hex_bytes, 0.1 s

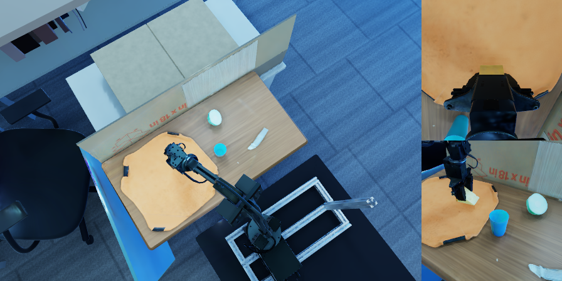R -104 919 178, -2 100 1, -71 -2 70, 35. Camera 960, 0 96 26, 100 0 0

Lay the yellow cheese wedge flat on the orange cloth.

7FF804828800800800A71
